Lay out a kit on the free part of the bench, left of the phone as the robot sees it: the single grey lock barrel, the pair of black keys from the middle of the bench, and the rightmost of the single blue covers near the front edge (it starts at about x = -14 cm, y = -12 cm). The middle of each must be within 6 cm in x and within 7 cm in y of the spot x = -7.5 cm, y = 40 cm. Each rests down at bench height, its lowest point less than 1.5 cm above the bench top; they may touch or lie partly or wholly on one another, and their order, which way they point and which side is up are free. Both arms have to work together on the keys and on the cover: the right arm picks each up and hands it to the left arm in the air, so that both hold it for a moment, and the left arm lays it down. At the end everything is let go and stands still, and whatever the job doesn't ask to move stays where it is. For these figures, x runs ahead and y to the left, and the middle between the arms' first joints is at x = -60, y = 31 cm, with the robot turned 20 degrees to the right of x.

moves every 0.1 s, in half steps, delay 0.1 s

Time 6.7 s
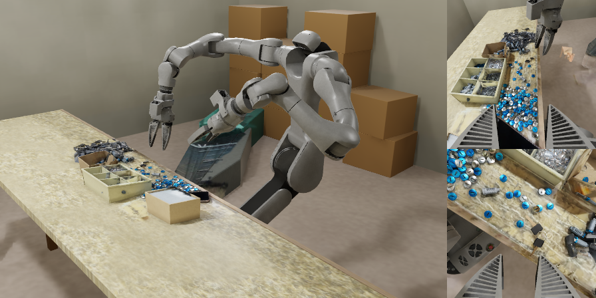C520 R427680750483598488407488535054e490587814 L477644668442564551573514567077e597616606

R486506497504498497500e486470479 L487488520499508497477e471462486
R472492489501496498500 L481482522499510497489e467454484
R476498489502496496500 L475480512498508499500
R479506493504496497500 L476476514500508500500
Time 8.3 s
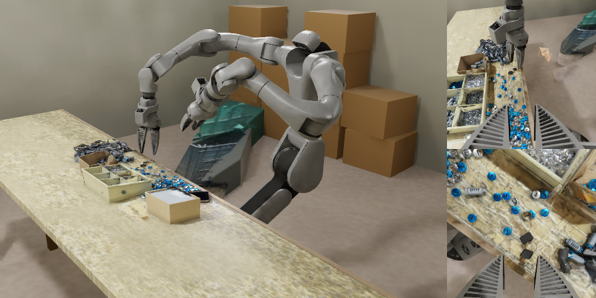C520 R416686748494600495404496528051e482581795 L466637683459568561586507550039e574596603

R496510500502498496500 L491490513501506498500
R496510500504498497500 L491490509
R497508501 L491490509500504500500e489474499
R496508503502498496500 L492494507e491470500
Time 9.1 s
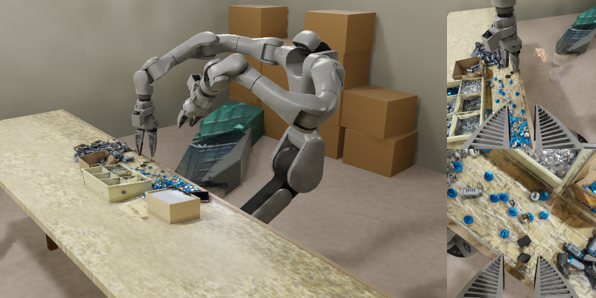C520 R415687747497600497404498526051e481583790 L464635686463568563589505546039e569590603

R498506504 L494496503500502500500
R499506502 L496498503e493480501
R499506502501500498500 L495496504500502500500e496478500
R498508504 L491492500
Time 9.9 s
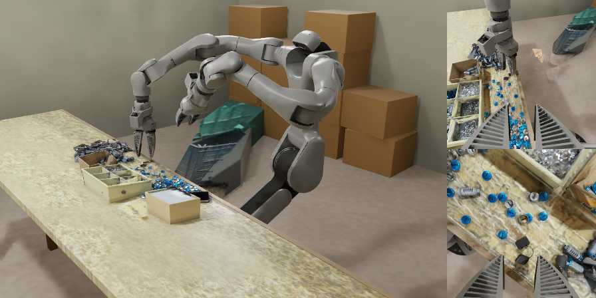C520 R413688746499600498403500525051e481585786 L463634688465568565590504544039e566587604

R500506504 L494498503
R500508504503498499500 L494498503e493482501
R500506504 L496498503498502499500e496480500
R501506503 L495492497
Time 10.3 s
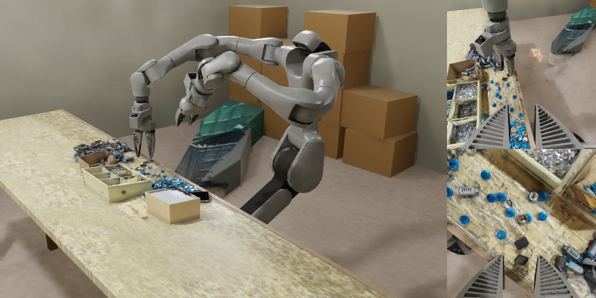C520 R413689746499600499403500525051e481585785 L462634689467569565590503543039e565586604

R501504503 L496494498
R501504503
hold
hold
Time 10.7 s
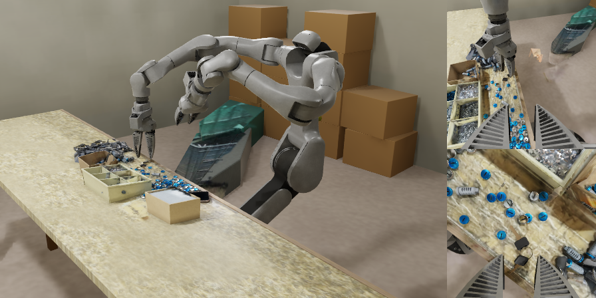C520 R413689746499600499403500525051e481585785 L462633689467569565590503543039e564584604

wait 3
R499502502500500500485
R501504503500500500485
R501506503500500500494
R501506503
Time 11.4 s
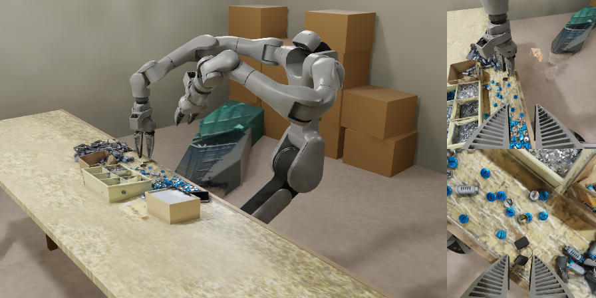C520 R413690747500600499403500524034e481586785 L462633689467569565590503543039e564584604

R499506502
R499506502
R499506502
R500506500
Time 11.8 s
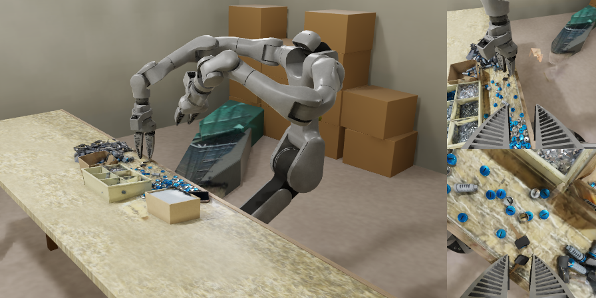C520 R413691747500600499403500524034e481586785 L462633689467569565590503543039e564584604

R498506499
R498506499
R498506499
R498506499
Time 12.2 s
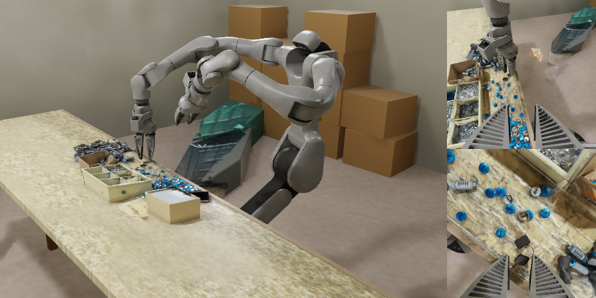C520 R414692748500600499403500524034e481587785 L462633689467569565590503543039e564584604

R498506499
R498504499500498500500
R498504499
R500506500
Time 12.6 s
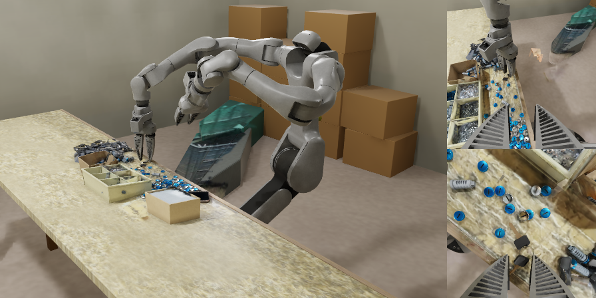C520 R413693748500600500403500524034e481588785 L462633689467569565590503543039e564584604

R501506503
R499506502
R499506502
R497506501
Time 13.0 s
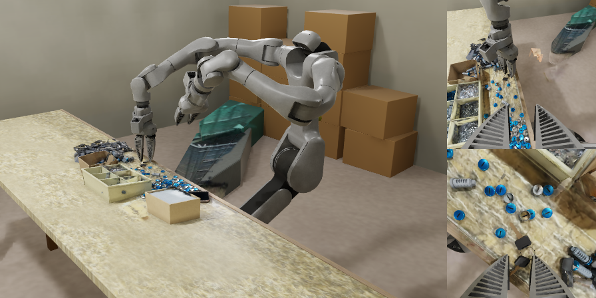C520 R414694748500600500403500523034e481588785 L462633689467569565590503543039e564584604

R497506501
R497506501
R497506501
R497504501
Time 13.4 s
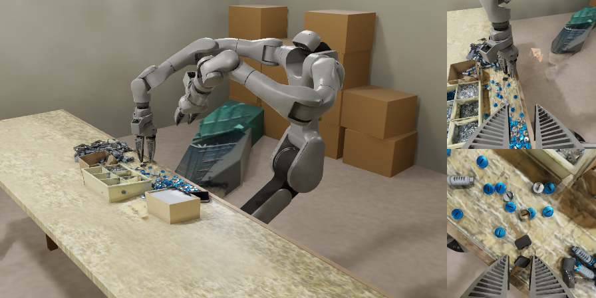C520 R414696748500600500403500523034e481589785 L462633689467569565590503543039e564584604

R497504501
R497504501
R497504501
R497504501
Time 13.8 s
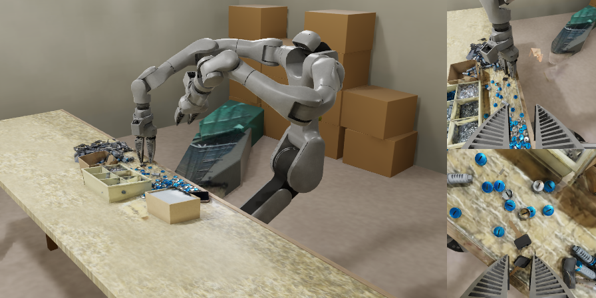C520 R414697749500600500403500523034e481589785 L462633689467569565590503543039e564584604

R497504501
R497504501
R500500500
hold
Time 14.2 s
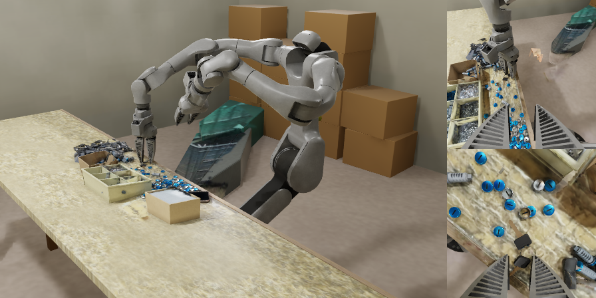C520 R414697749500600500403500523034e481589786 L462633689467569565590503543039e564584604

R500498500
R500496500
R500494500
R498494499
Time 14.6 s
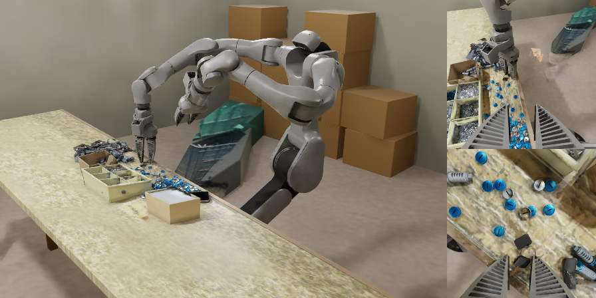C520 R414697749500600500403500523034e481589786 L462633689467569565590503543039e564584604

R498494499
R498494499
R496498498
R496500498498500499500
R496500498498498499495
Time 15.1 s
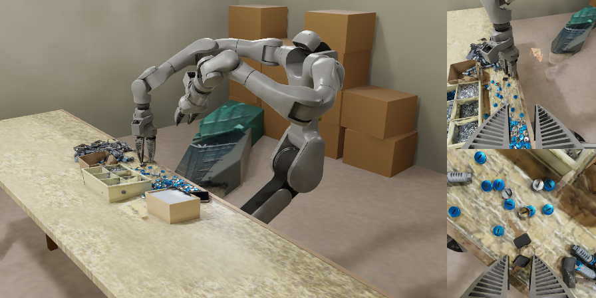C520 R414697749500600500403500523034e481589786 L462633689467569565590503543039e564584604

R498500499500498500495
R500500500500500500494
R500500500500500500494
R500500500500500500495
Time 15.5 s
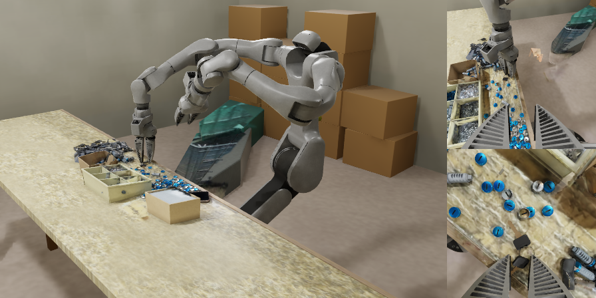C520 R414697749500600499402501522027e481589786 L462633689467569565590503543039e564584604

R500500500500500500494
R500500500500500500495
R500500500500500500495
R500484500500500500507
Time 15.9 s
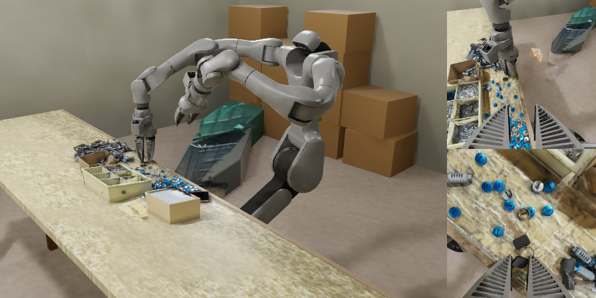C520 R414697749500600499402501522025e481589786 L462633689467569565590503543039e564584604

R500468500
R505434491497498501500
R510408482495494502500
R527404460490488501500
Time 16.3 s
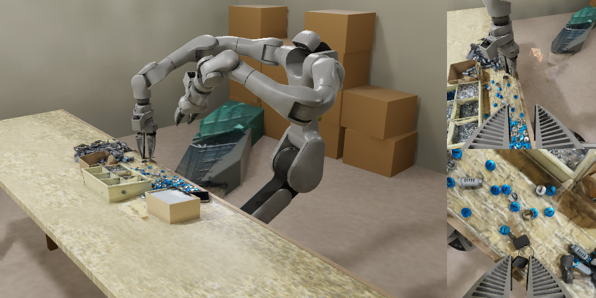C520 R415689748501600498402502520025e481585788 L462633689467569565590503543039e564584604

R543410442486482501500
R556416428484476500500
R554416422481474501500
R559418418479474500500
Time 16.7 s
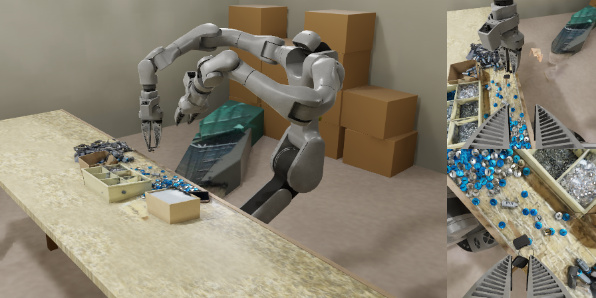C520 R425674737503599490400503507025e483574795 L462633689467569565590503543039e564584604

R560418419479474500500
R560418419481474501500
R562418420482474499500
R562418420480474498500
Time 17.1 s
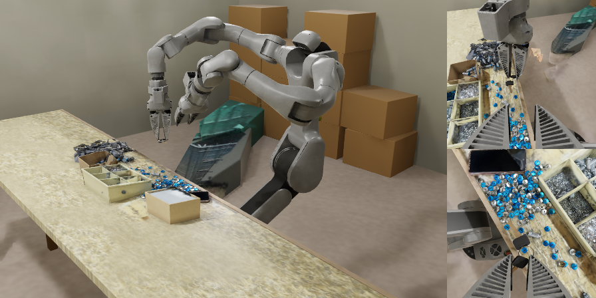C520 R437660722506598479401504488025e485568800 L462633689467569565590503543039e564584604

R562420420479474500500
R562422425481474501500
R561424426482474499500
R544442444487482499500
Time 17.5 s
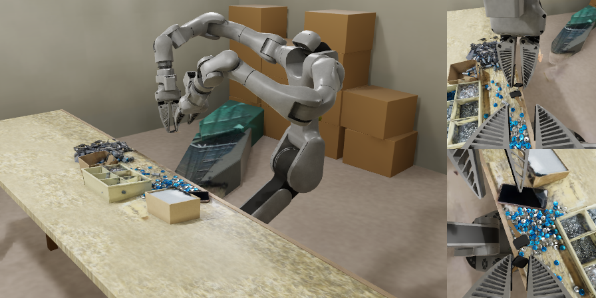C520 R449646708512594469404502471025e486563801 L462633689467569565590503543039e564584604

R530462462491488500500
R516478479496494500500
R507486488
R504490493
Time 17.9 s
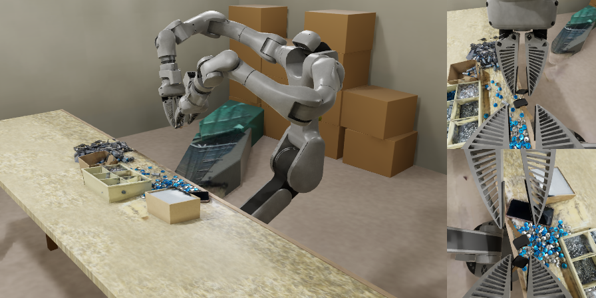C520 R454641702515593465407501464025e486562800 L462633689467569565590503543039e564584604

R504490493
R501490494
R501490494
R502492496
R502494496
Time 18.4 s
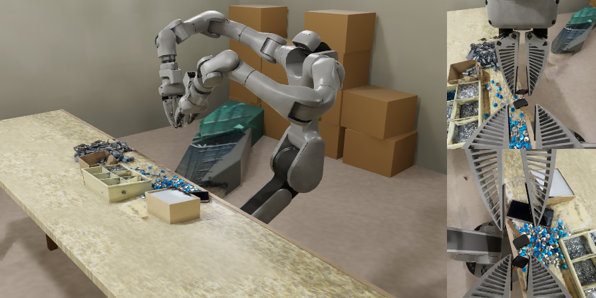C520 R454640701515592465407501464025e486562800 L462633689467569565590503543039e564584604

hold
hold
hold
L494506506
L491514513
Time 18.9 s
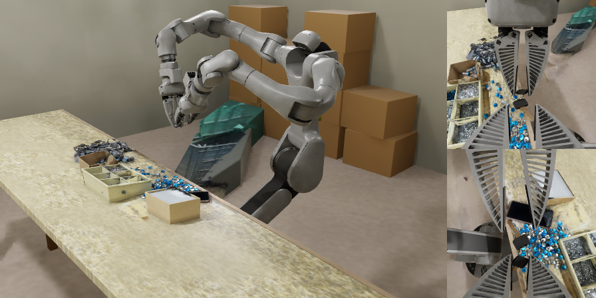C520 R455640701515592465407501464025e486562800 L462633689467569565590503543039e564585605

L488520514
L489520512
L492518511
L492514510
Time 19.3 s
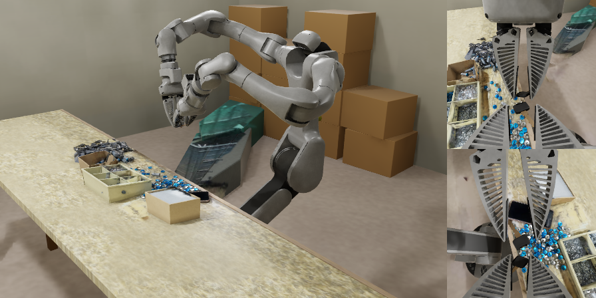C520 R455640701515592465407501464025e486562800 L460636691467569565590503542039e562586605

L493512508
L495508504
L495508504
L494510506
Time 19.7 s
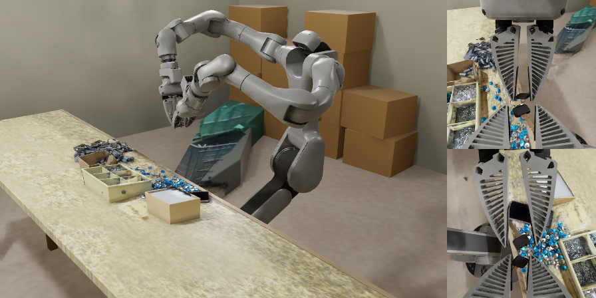C520 R455640701515592465407501464025e486562800 L459638693467569565591503542039e561587606

L493512508
L495510504
L497506501500500500495
L498504499499500502495
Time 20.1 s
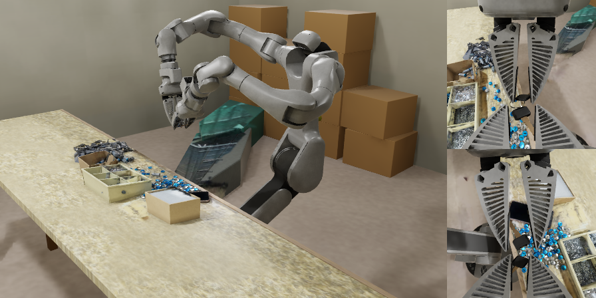C520 R455640701515592465407501464025e486562800 L458639694467569565591503542038e560588607

L498502499500500500494
L498502499500500500494
L498502499500500500494
L500502500500500500494
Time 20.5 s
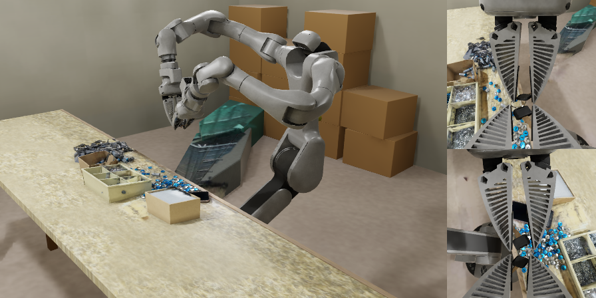C520 R455640701515592465407501464025e486562800 L458639694467569565590503542030e560588607

L498500499500500500494
L498500499500500500495
L498500499500500500495
L500500500500500500507
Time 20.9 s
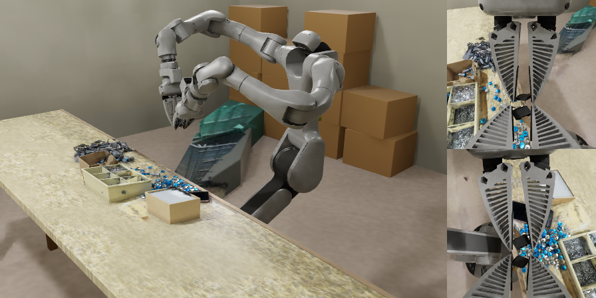C520 R455640701515592465407501464025e486561800 L458639694467569565591503542027e560588607

hold
hold
hold
R500500500500500500514
R500500500500500500509
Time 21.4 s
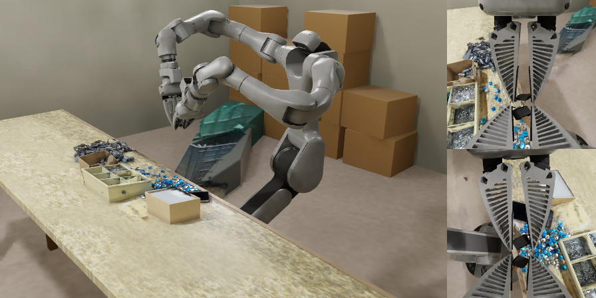C520 R455640701515592465407501464027e486561800 L458639694467569565591503542027e560588607

hold
hold
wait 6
L503506495
L508510490
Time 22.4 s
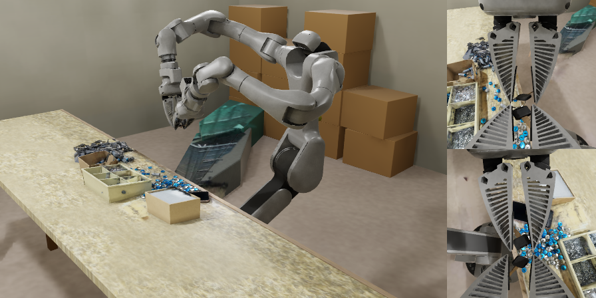C520 R455640701515592465407501464034e486561800 L458639694467569565591503542027e560588607

L520526472501494503500
L531536456503490504500
L529532468503494499500
L528532465503490499500
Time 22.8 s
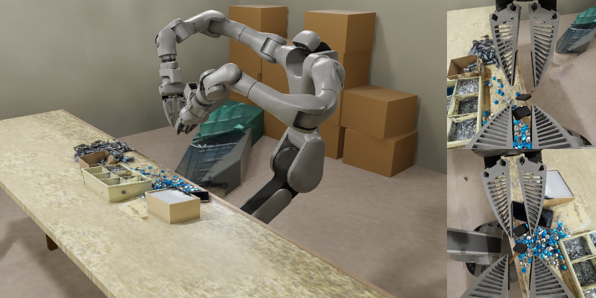C520 R455640701515592465407501464034e486561800 L461644688463568564589505546027e569591603

L530528457504484502500
L538542443504482502500
L541546442504482500500
L543546442504480500500e596506496
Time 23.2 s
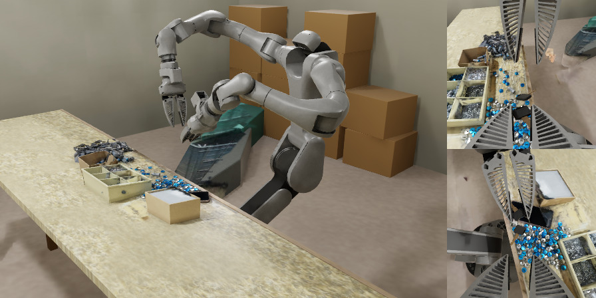C520 R455640701515592465407501464034e486561800 L466649679455565561583506555027e582592601

L543546442504480502500e596498500
L538546468504490497500
L536546467504490497500
L533532457505484503500
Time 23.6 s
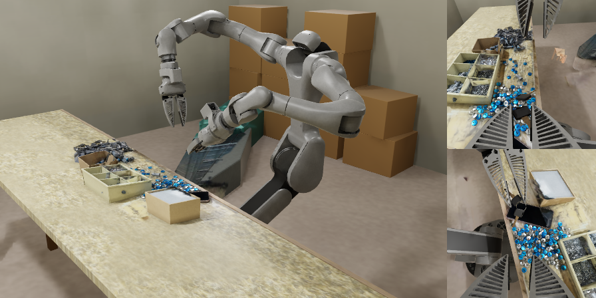C520 R455640701515592465407501464034e486561800 L471655670447562557576506564027e598591601

L542546443504480500500e573452517
L535540462502488496500e545484513
L543558467506488494500
L547560455506484497500
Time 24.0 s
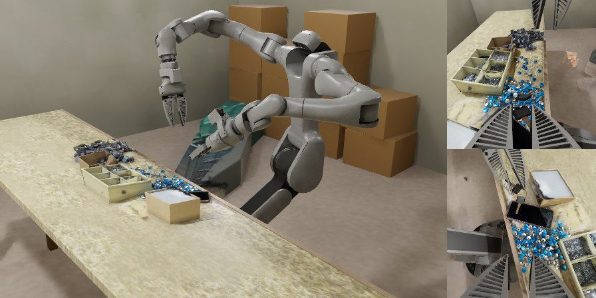C520 R455640701515592465407501464034e486561800 L475657661439559552569509572027e609586603

L557572447509480496500e589596521
L552570460508482493500e574600518
L553568470511482492500
L537540461506484501500
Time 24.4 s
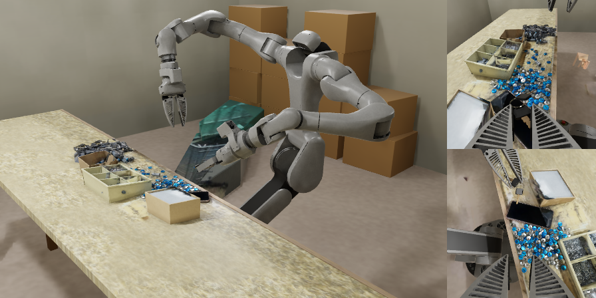C520 R455640701515592465407501464034e486561800 L481665651433557546560507579027e621597606

L543546451507482499500
L531532473507488499500
L529528472506488501500e545536527
L531528456504484505500e551540535
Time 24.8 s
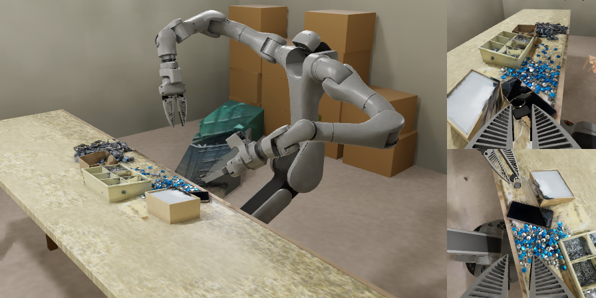C520 R455640701515592465407501464034e486561800 L487672643428556541552504586027e632605611

L537534449505482503500
L525524471504488502500
L525526466504488502500
L528528449504484505500
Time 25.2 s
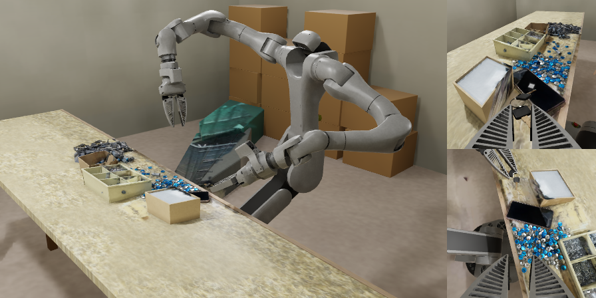C520 R455640701515592465407501464034e486561800 L492677635423553535543504590027e640611617

L536536438505480503500
L526524462504486502500
L522526464504488502500
L521530457503488504500
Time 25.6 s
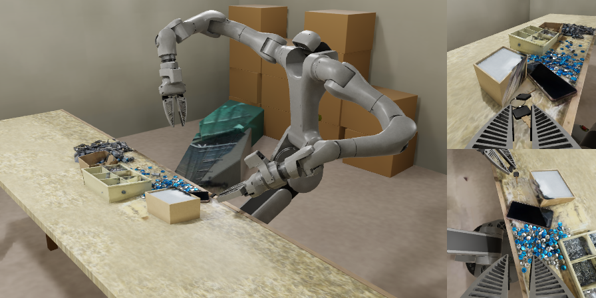C520 R455640701515592465407501464034e486561800 L497683626418550528533502594027e646614622

L524536456502488501500
L514522478502494501500
L508522486e501516510
L505526487
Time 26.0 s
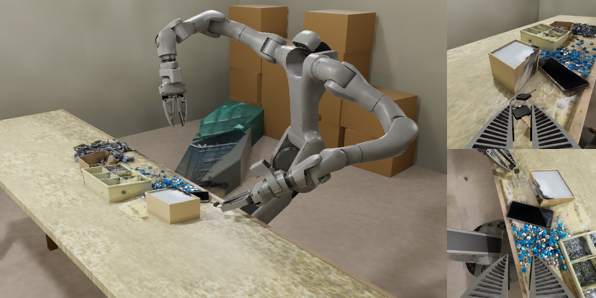C520 R455640701515592465407501464034e486561800 L500688620416549523527502596027e649616625

L501522485500498500500
L500516488
L501510494
L501510494
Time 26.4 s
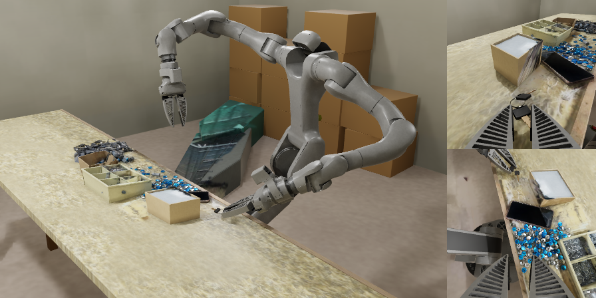C520 R455640701515592465407501464034e486561800 L501692618416549523527501596027e648619626

L500510496
L500510496
L499510497
L501510498
